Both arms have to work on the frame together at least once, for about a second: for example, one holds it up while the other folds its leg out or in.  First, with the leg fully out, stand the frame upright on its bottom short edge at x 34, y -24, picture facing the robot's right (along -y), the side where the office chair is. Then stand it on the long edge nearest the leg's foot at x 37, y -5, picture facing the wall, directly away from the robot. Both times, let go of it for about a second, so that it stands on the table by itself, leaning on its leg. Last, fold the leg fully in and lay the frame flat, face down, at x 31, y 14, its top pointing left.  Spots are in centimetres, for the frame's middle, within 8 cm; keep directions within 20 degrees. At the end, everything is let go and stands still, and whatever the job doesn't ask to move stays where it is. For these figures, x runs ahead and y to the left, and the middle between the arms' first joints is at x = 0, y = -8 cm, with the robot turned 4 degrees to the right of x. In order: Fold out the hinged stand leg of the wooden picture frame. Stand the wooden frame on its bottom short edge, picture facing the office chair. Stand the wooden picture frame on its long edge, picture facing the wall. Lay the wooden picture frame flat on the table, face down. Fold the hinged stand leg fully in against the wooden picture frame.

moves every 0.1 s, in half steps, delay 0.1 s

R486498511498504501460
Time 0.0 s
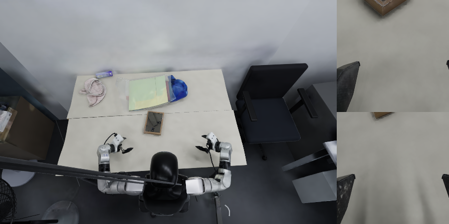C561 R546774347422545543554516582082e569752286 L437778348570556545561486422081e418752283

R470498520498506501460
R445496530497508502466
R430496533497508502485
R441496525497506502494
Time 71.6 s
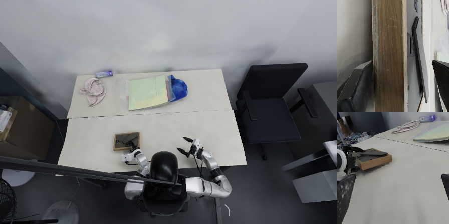C561 R515764341414502551550525583080e569754277 L435786348444546569493415551061e447775278

L489480511494498505512
L489482511492498506505
L489484496496498505500
L488482481502496506500
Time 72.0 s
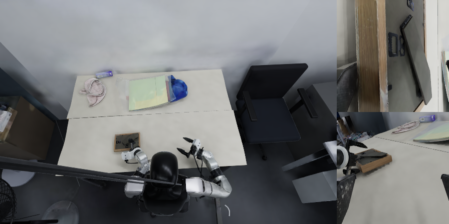C561 R515764341414502551550525583080e569754277 L435786349445551565494419558080e447775280

L488480471506496505500
L493480470508498504500e508502464
L494478472510500503500e508500461
L489476473511500504500
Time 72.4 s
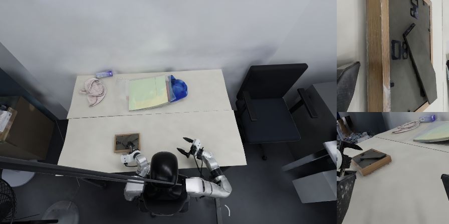C561 R515764341414502551550525583080e569754277 L435786344444553564493420560081e447774275

L483466475512498506500
L481456475512498506500
L477444477514498505500
L473440475514500505500
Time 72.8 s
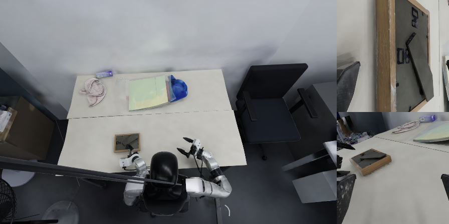C561 R515764341414502551550525583080e569754277 L433782338444551565493419558081e446774269

L479454486514498505500e497494480
L485470494511498504500e506498488
L491482502508498504500
L490484503505498506500
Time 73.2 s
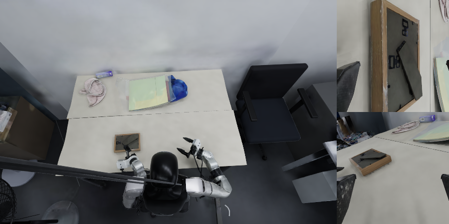C561 R515764341414502551550525583080e569754277 L431777335444549567493417555081e445773266

L491488502504498505500
L491488502505498504500
L493490500505498504500
L496492501
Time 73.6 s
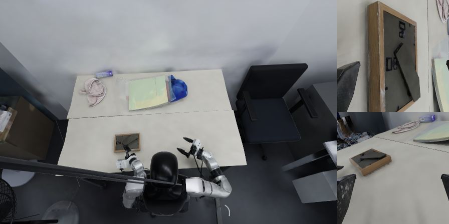C561 R515764341414502551550525583080e569754277 L431776336443547567494416554081e445773266

L497496500
hold
hold
hold
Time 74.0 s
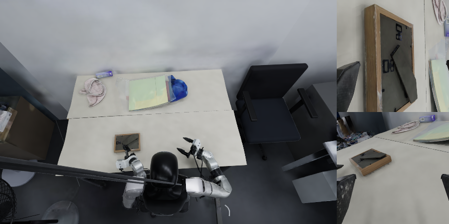C561 R515764341414502551550525583080e569754277 L430776336442546568495415553081e445773266

hold
hold
hold
hold
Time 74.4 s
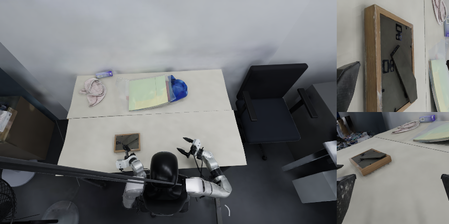C561 R515764341414502551550525583080e569754277 L430776336442546568495415553081e445773266

hold
hold
hold
hold
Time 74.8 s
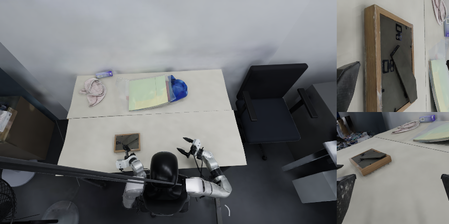C561 R515764341414502551550525583080e569754277 L430776336442546568495415553081e445773266

hold
hold
hold
hold
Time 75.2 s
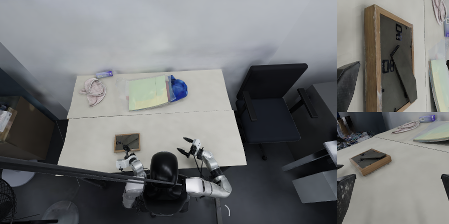C561 R515764341414502551550525583080e569754277 L430776336442546568495415553081e445773266

done
